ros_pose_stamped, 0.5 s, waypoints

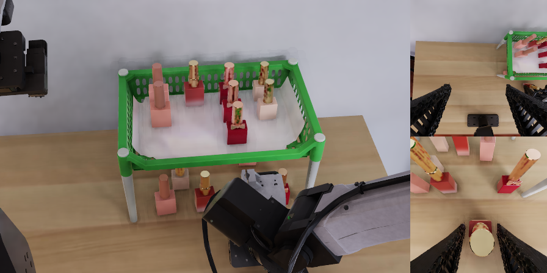R 223 -54 32, 64 1 -77, 2 -100 0, 54. L 283 273 300, 47 -1 -88, 1 -100 2, 94. Camera -250 64 742, 70 -6 -71, -8 -100 0
right_pose: {position: {x: 0.2232, y: -0.0538, z: 0.0324}, orientation: {x: -0.941, y: -0.009, z: -0.339, w: 0.004}}
right_gripper: {position: 0.0540}
left_pose: {position: {x: 0.2830, y: 0.2733, z: 0.2999}, orientation: {x: 0.969, y: 0.007, z: 0.245, w: 0.009}}
left_gripper: {position: 0.0940}

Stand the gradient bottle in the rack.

right_pose: {position: {x: 0.2229, y: -0.0515, z: 0.0305}, orientation: {x: -0.944, y: -0.011, z: -0.330, w: 0.006}}
right_gripper: {position: 0.0552}
left_pose: {position: {x: 0.2829, y: 0.2733, z: 0.3000}, orientation: {x: 0.969, y: 0.007, z: 0.245, w: 0.009}}
